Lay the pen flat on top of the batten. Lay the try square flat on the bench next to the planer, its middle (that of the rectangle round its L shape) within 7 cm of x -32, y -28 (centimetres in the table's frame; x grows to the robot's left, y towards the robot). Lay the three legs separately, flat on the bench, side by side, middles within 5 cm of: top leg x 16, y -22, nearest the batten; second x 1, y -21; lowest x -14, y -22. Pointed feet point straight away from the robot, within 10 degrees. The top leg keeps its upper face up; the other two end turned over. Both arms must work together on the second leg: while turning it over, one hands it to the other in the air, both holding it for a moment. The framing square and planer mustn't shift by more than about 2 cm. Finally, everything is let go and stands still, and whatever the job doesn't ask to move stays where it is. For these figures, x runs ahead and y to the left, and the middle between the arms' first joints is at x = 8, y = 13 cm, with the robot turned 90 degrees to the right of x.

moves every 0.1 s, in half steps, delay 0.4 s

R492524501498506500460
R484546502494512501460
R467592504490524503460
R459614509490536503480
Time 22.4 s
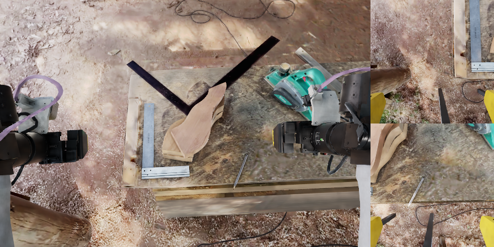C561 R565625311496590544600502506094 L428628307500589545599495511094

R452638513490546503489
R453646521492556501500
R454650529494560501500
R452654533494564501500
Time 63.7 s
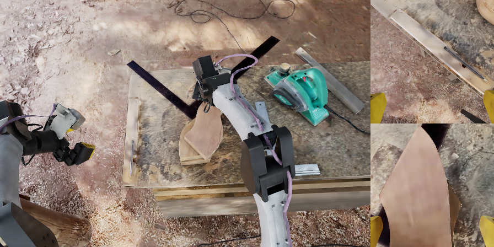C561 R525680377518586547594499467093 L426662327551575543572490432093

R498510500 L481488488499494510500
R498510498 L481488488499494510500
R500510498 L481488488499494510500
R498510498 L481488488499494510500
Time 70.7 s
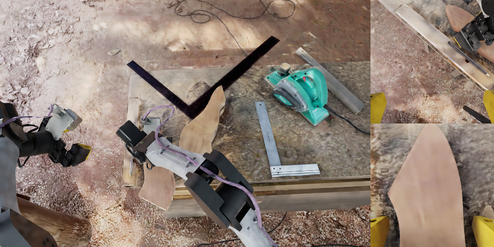C561 R471701340499587549600500503080 L424661325546577544575493434093

hold
R502476500
R502452502
R502406502
R500360504
R530336520499506506500
R567324534499512510500
R617360554493520511500
R647402567488524513500
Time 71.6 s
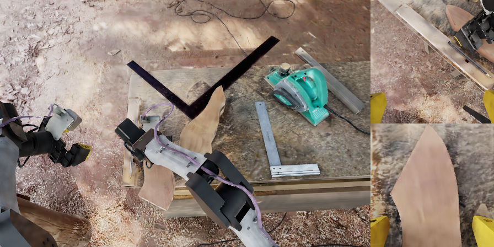C561 R470695340500588548600498503080 L424661325546577544575493434093

R655440568482524514500
R648454565482520516500
R632448563484516520508
R624444564487514523508
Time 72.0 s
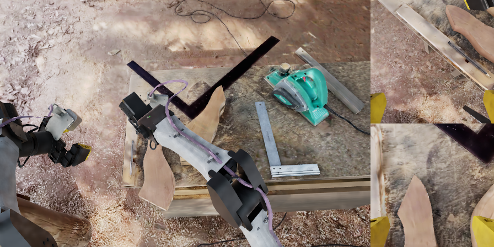C561 R484675351502588548599503490080 L424661325546577544575493434093

R608470557486512519505
R595510547478510514500
R554552518473502509500
R517566496473494505500
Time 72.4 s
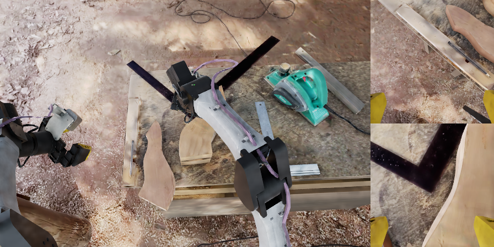C561 R511669365503590542595510472087 L424661325546577544575493434093

R490544479481490504500
R482514484489490505500
R483500486495490506500
R483498488495492506500
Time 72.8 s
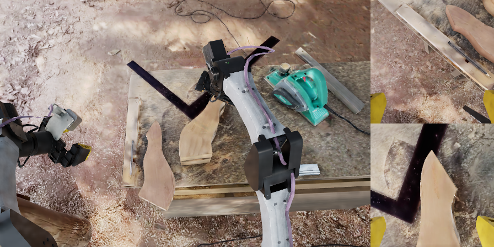C561 R527673374503594535592511462087 L424661325546577544575493434093

R485498488496492504500
R485496490496492504500
R485496490498492504500
R485496490498492504500
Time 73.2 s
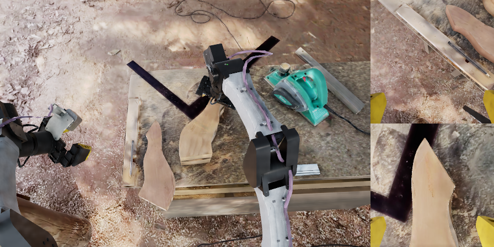C561 R526675373503595532592510462087 L424661325546577544575493434093

R485496490498492504500
R485496490498492504500
R485496490498492504500
R487494492498494504500
R491492495
R496492496
R500490498
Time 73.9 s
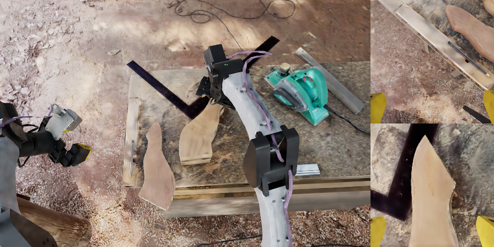C561 R525676372502595531593510464087 L424661325546577544575493434093

R500490498
R500490498
R500490498
R500490498
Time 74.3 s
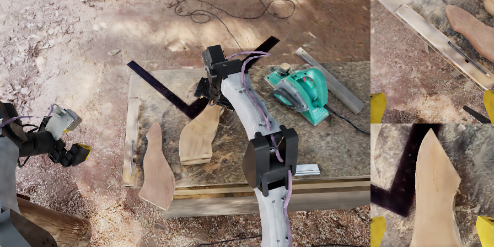C561 R524676372500595531593511465087 L424661325546577544575493434093

R500490498
R500490500
R500490500
R500490502
R500490504
R500490504
R500490504
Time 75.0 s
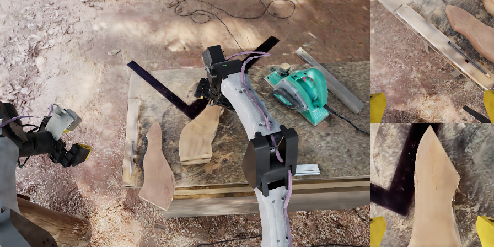C561 R524676371500595530593511465087 L424661325546577544575493434093

R500490504
R500514504
R499532506502498500500
R499540506
R499538508
R498532514506498503500
R499530512506498503500
R499526512506500503500
R501524512506500503500
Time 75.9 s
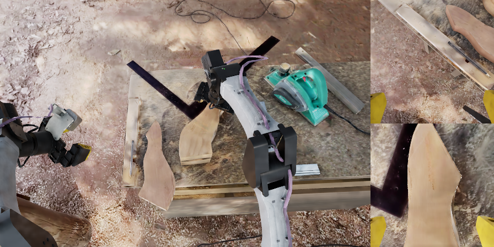C561 R524681371501596528593510466087 L424661325546577544575493434093

R501520512
R501520510
R503522508
R503522506
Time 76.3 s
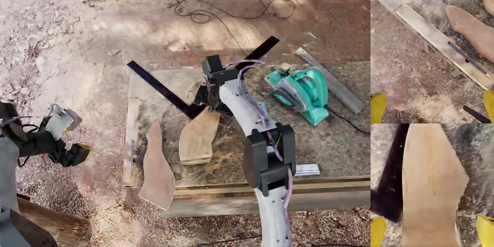C561 R524686371500596529594510467087 L424661325546577544575493434093

R503518506
R503512506
R503510506
R504510504
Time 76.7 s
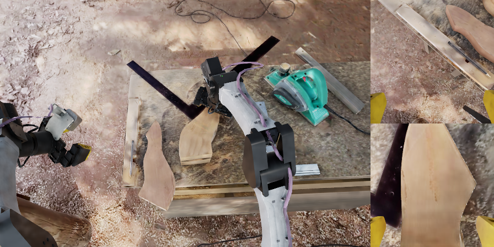C561 R524688371499595530594511467087 L424661325546577544575493434093

R504510502
R506510503
R506510503
R504510502
